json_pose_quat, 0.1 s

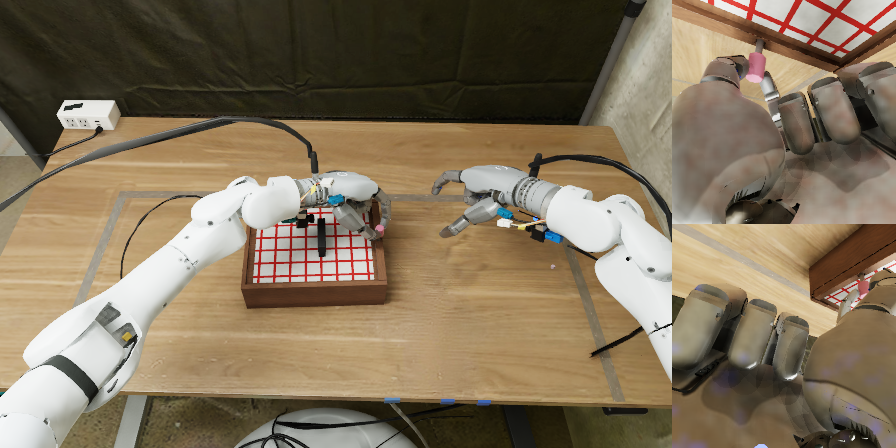R 578 -220 172, 0 37 -93, -100 -1 -1, 81, tips -75 -118 228, -73 -216 228, -31 -147 129, -10 -149 125, 9 -156 118. L 582 -103 114, -23 -41 -89, 89 -46 -1, 13, tips -48 153 215, -47 177 217, -20 149 122, 1 151 118, 20 157 110. Camera 26 -13 889, 59 0 -80, -1 -100 0
{"right": {"position": [0.578, -0.220, 0.172], "rotation": [0.135, -0.700, 0.689, 0.129], "gripper": 0.081, "thumb": [-0.075, -0.118, 0.228], "index": [-0.073, -0.216, 0.228], "middle": [-0.031, -0.147, 0.129], "ring": [-0.010, -0.149, 0.125], "little": [0.009, -0.156, 0.118]}, "left": {"position": [0.582, -0.103, 0.114], "rotation": [0.118, 0.829, 0.505, -0.208], "gripper": 0.013, "thumb": [-0.048, 0.153, 0.215], "index": [-0.047, 0.177, 0.217], "middle": [-0.020, 0.149, 0.122], "ring": [0.001, 0.151, 0.118], "little": [0.020, 0.157, 0.110]}}

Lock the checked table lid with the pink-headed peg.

{"right": {"gripper": 0.084, "middle": [-0.031, -0.147, 0.130], "little": [0.009, -0.156, 0.117]}, "left": {"position": [0.583, -0.102, 0.108], "rotation": [0.118, 0.829, 0.506, -0.207], "gripper": 0.000, "middle": [-0.020, 0.150, 0.122]}}
